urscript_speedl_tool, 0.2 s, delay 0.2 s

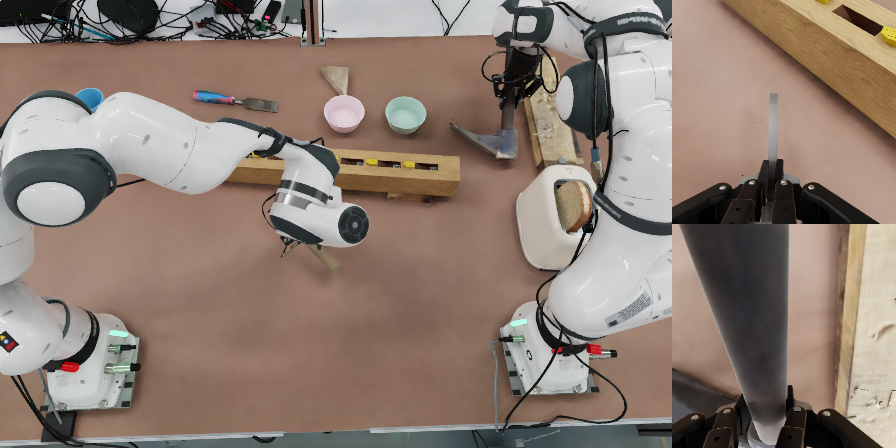R 498 981 844, 1 97 -23, 100 -2 -4, 34. L -101 1007 475, -40 82 40, 73 2 68, 10. Camera 1073, 1 90 43, 100 -1 0

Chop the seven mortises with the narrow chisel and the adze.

speedl(in_tool([0.013, 0.002, 0.033, 0.00, 0.00, 0.00]), a=5) # right
rq_move(255) # right
speedl(in_tool([-0.001, 0.000, 0.003, 0.00, -0.01, 0.00]), a=5) # left
rq_move(254) # left
